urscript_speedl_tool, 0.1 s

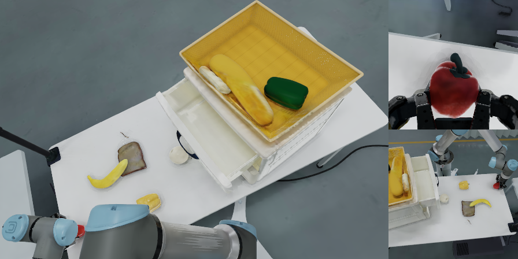R -644 1026 36, 0 100 0, -55 0 84, 56. Camera 1053, -14 91 40, 99 15 0

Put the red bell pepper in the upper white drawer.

speedl(in_tool([-0.012, -0.005, -0.019, 0.00, 0.00, 0.00]), a=5)
rq_move(209)
